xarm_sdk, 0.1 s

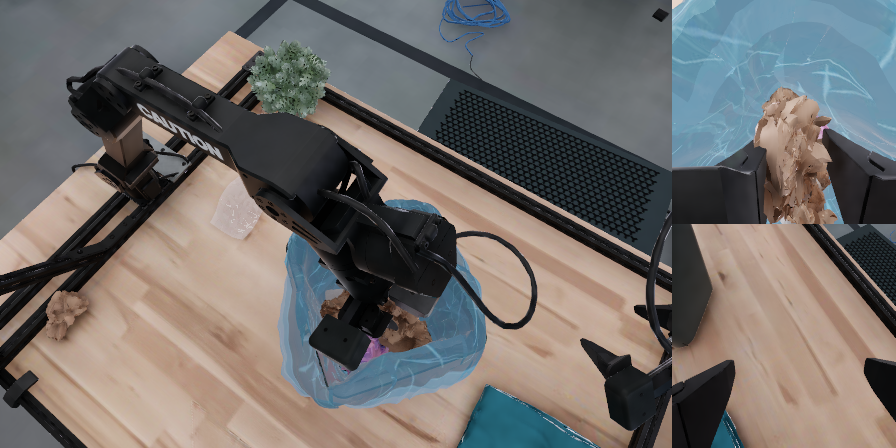R 153 -271 194, 31 60 -74, 89 -45 0, 79. L 19 -47 207, 3 -47 -88, -100 -5 0, 26. Camera -110 -60 710, 33 25 -91, 57 -82 -1
right.set_servo_cartesian([153.0, -271.0, 193.7, -179.8, -42.5, 62.9])
right.set_gripper_position(842)
left.set_servo_cartesian([18.9, -47.2, 207.4, -179.9, -28.3, -87.2])
left.set_gripper_position(278)

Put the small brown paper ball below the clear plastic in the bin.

right.set_servo_cartesian([152.9, -271.0, 193.6, -179.7, -42.5, 62.9])
right.set_gripper_position(847)
left.set_servo_cartesian([18.3, -49.1, 205.1, -179.9, -28.3, -87.6])
left.set_gripper_position(249)
